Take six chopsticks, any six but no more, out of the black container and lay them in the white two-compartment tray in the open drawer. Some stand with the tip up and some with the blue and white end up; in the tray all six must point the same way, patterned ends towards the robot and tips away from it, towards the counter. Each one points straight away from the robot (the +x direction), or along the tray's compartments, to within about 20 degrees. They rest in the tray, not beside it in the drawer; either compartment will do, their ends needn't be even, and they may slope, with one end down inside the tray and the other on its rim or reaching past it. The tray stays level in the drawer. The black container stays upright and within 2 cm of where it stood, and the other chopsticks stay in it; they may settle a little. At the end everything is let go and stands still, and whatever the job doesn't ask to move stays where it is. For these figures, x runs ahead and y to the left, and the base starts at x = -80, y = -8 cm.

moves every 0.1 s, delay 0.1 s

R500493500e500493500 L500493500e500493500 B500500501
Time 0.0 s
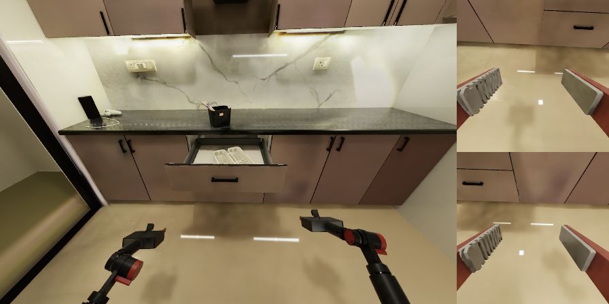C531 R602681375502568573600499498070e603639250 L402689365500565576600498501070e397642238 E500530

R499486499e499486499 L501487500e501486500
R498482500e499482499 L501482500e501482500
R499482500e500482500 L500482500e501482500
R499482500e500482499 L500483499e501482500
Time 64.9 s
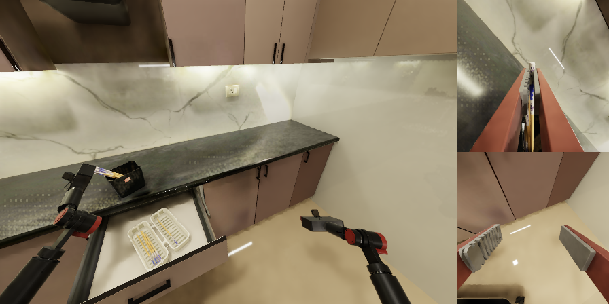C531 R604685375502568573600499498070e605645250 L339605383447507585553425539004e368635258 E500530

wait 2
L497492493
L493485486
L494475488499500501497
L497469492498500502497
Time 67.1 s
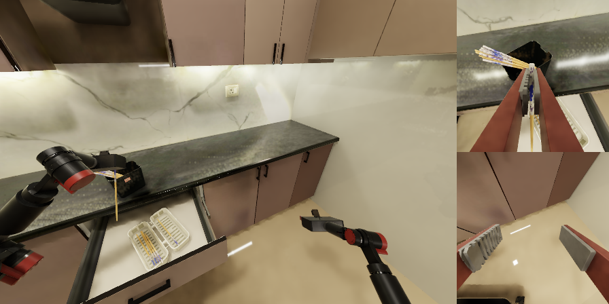C531 R604685375502568573600499498070e605645250 L381600375474565572596511525004e358600294 E500530

L534538486481526514497
L534538486482527513497
L534537485483528513497
L534537485483529512497
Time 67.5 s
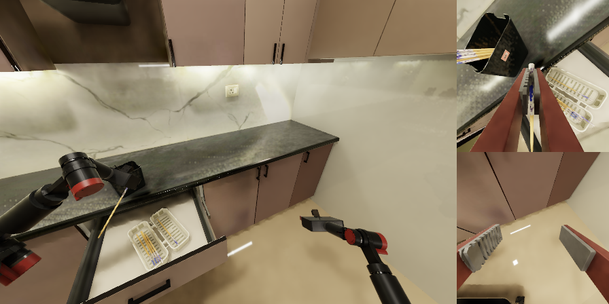C531 R604685375502568573600499498070e605645250 L395616369484579560592534480004e359598296 E500530

L533537485484529511497
L533537485486530510497
L532536486487532509497
L532535486487532509497
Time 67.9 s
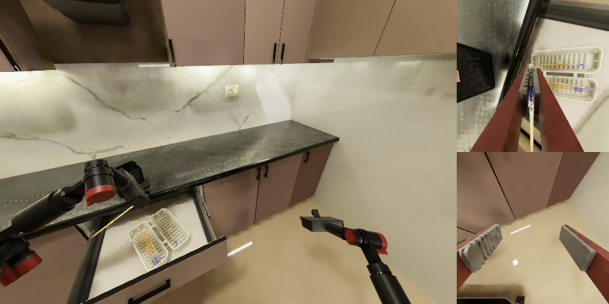C531 R604685375502568573600499498070e605645250 L409631362494589546565539435004e361598298 E500530

L532535486488532508497
L531534487489533507497
L530534487491534505497e514514502
L530533488491535504497e517518501
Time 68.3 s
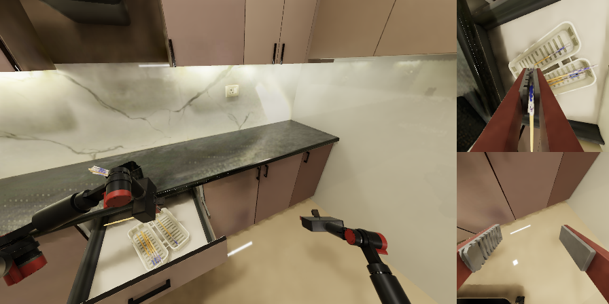C531 R604685375502568573600499498070e605645250 L421647356502595531520530407004e365600300 E500530

L529534489492535504497
L528533491493535503497
L524534493494533502497
L522534495495531501497e521520499
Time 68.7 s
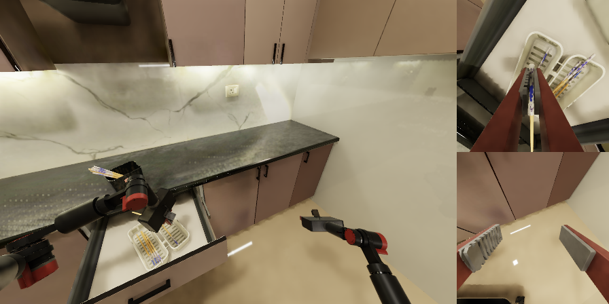C531 R604685375502568573600499498070e605645250 L433661352509598518467520408004e371605300 E500530

L517533499496525501497e523525496
L513534501497519500497
L507525503499512499497
L503518503499506500497
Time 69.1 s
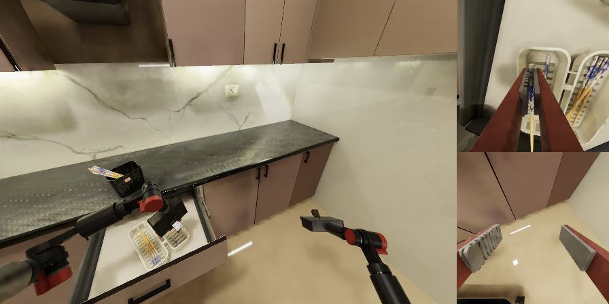C531 R604685375502568573600499498070e605645250 L439675353513599509437515424004e378612300 E500530

L501509501e509511495
L501502500e506510495
hold
hold
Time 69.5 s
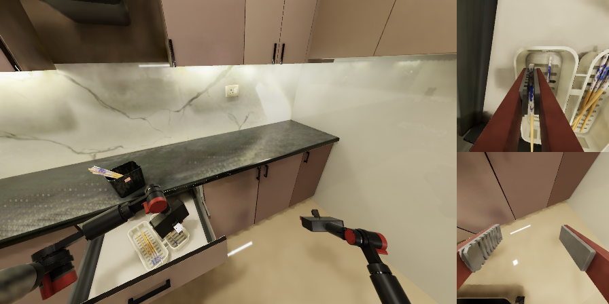C531 R604685375502568573600499498070e605645250 L439678353513599508434514426004e381615299 E500530

hold
L500509500
L500519500
L500524499
L500526499e507517488
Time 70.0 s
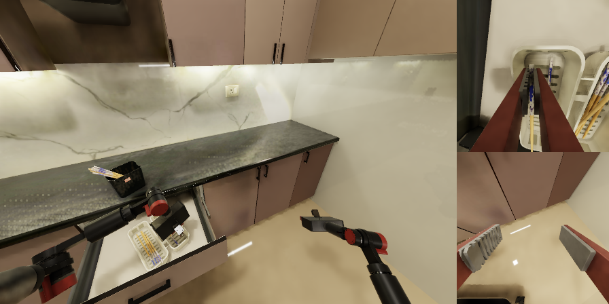C531 R604685375502568573600499498070e605645250 L439683353513599508434514426004e381616297 E500530

L499522499e508516488
L500517498
L500509499500500499514
L501502500500500499511
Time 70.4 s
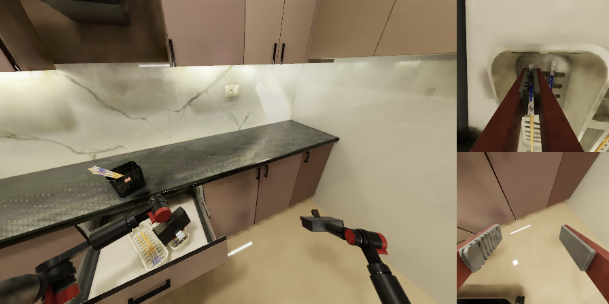C531 R604685375502568573600499498070e605645250 L439691353513599508434514426006e383621294 E500530

L501500500500500500505
hold
hold
hold
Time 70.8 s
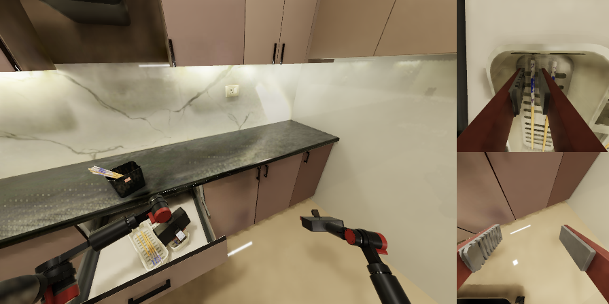C531 R604685375502568573600499498070e605645250 L439692353513599508434515426015e383621294 E500530

hold
hold
L500489500
L499479500
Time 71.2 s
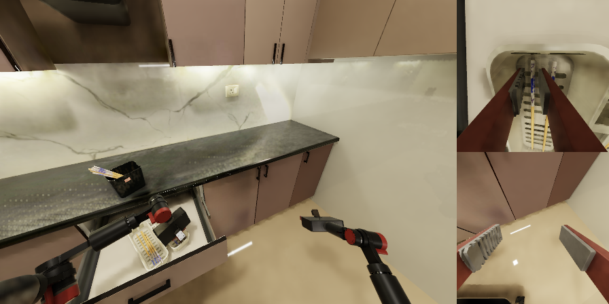C531 R604685375502568573600499498070e605645250 L439691352513599508434514426015e383621294 E500530

L499467501500501500512
L499460500500501500512
L498450500500500500524
L497443500500500501519
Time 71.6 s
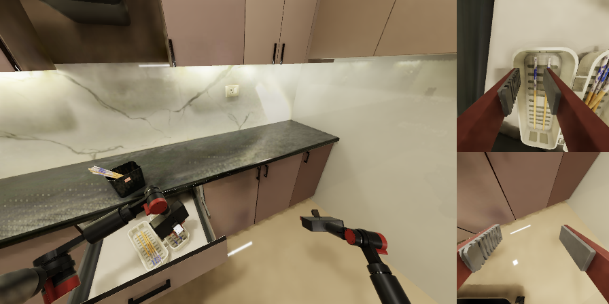C531 R604685375502568573600499498070e605645250 L439677352513599507434514427030e381617297 E500530

L483448494501500501511e488485505
L469456486e476490495
L455470479
L449480476
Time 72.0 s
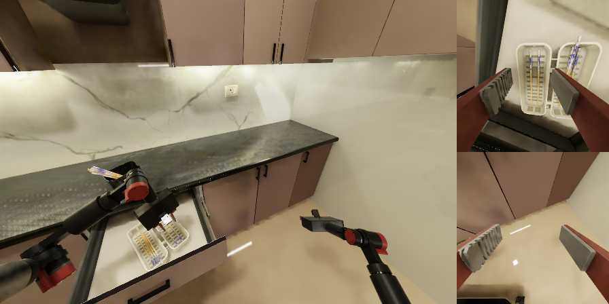C531 R604685375502568573600499498070e605645250 L430657348513599508433515427045e374611298 E500530

L446485474
L446484474
L446484473
L445485473
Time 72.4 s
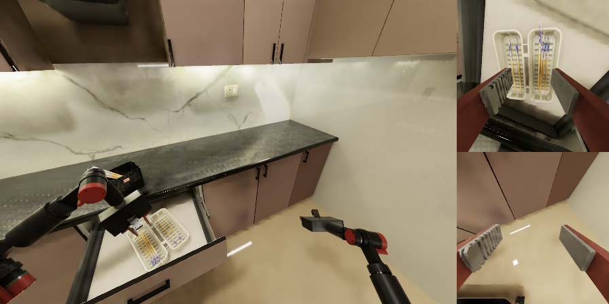C531 R604685375502568573600499498070e605645250 L408649338513599508434515427045e356607287 E500530

L449486475
L453486477
L461488481
L468491483
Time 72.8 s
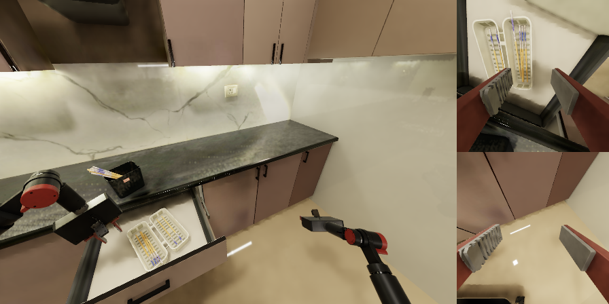C531 R604685375502568573600499498070e605645250 L387643329512599508433514427045e341599272 E500530

L478494488
L483496491
L492498496
L498499498
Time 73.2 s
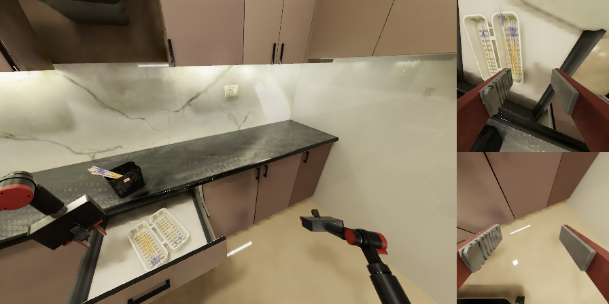C531 R604685375502568573600499498070e605645250 L378640325512599508434514426045e336595265 E500530

hold
hold
hold
hold
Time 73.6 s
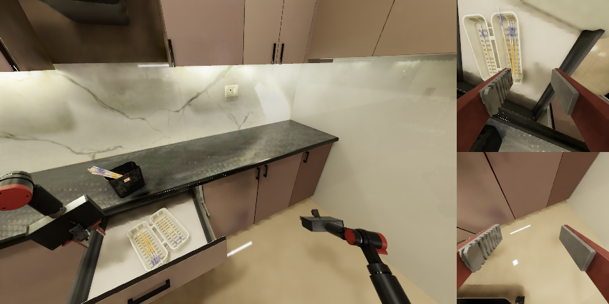C531 R604685375502568573600499498070e605645250 L378640324512599508434514427045e335595264 E500530

hold
hold
hold
hold
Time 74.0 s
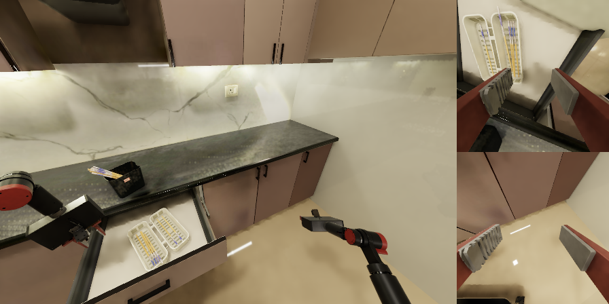C531 R604685375502568573600499498070e605645250 L378640324512599508434514427045e335595264 E500530

hold
hold
hold
hold
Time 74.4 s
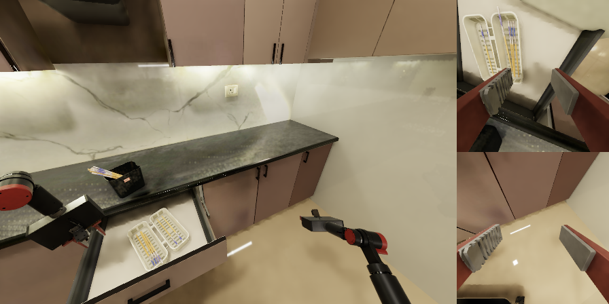C531 R604685375502568573600499498070e605645250 L378640324512599508434514427045e335595264 E500530

hold
hold
hold
hold
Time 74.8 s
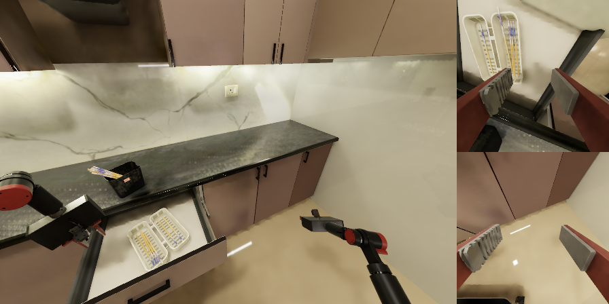C531 R604685375502568573600499498070e605645250 L378640324512599508434514427045e335595264 E500530

done
